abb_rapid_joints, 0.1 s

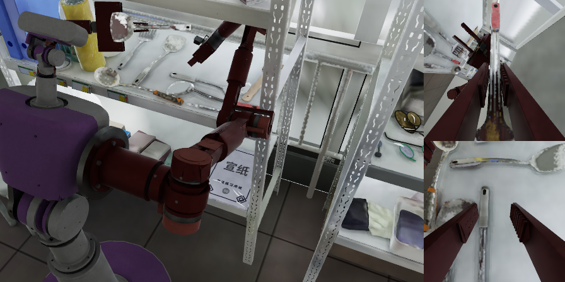R joints -3 88 83 -58 51 111 -65, 728 -80 82, 0 64 -77, 100 0 -1, 43. L joints 18 100 -75 -106 -45 73 -105, 642 63 224, 50 -86 -7, 45 19 87, 14. Base. Head 0 46. Camera -346 -618 867, 64 28 -71, 40 -92 0
T_ROB_R: MoveAbsJ [-3.5,88.3,83.5,-58.4,50.5,110.6,-64.5], vmax, fine, tool0;
T_ROB_R: g_MoveTo 43.4;
T_ROB_L: MoveAbsJ [18.2,100.2,-75.3,-105.7,-45.2,72.8,-104.9], vmax, fine, tool0;
T_ROB_L: g_MoveTo 13.6;
Set_base [0.0,0.0,0.0];
Set_head [0.0,45.7];

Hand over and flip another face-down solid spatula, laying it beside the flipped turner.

T_ROB_R: MoveAbsJ [-3.6,88.5,84.1,-58.1,51.0,110.6,-66.6], vmax, fine, tool0;
T_ROB_R: g_MoveTo 44.1;
T_ROB_L: g_MoveTo 0.0;
Set_head [0.0,45.6];
